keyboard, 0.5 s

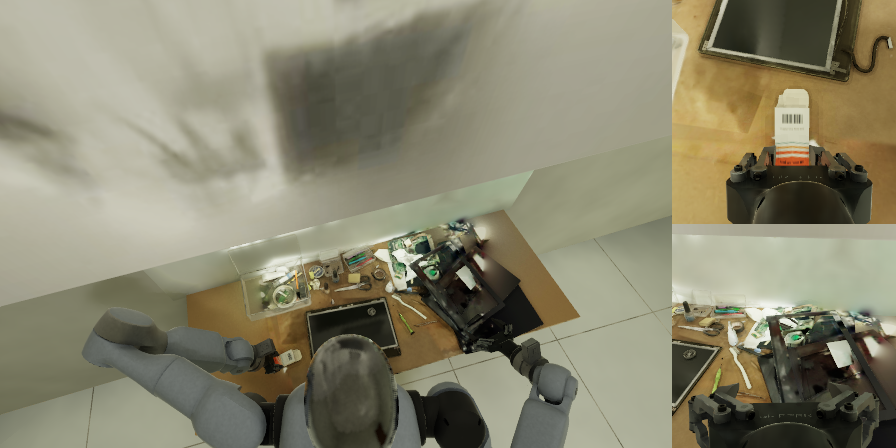R 456 1192 413, -34 57 75, 91 0 41, 102. L -230 1362 340, 29 94 18, 40 6 -92, 40. Camera 1389, -2 82 57, 100 2 0

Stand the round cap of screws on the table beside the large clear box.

L> s1 z14
